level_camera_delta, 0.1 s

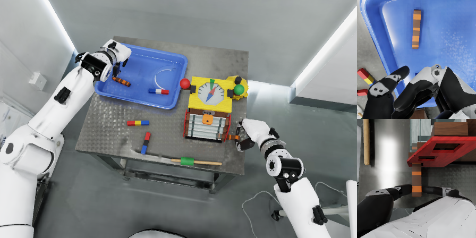R 196 758 265, -42 91 6, 13 0 99, 13, tips -5 120 208, -5 150 202, -15 117 145, -33 120 143, -51 125 142. L -209 692 508, 21 97 -9, 39 0 92, 20, tips 86 104 176, 87 155 181, 74 120 126, 90 120 117, 107 125 111. Camera 799, 0 91 41, 100 0 0

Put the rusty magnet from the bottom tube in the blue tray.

R527500497500500500487t500500500i500500500 L500500500500500500506t500501500i500499500
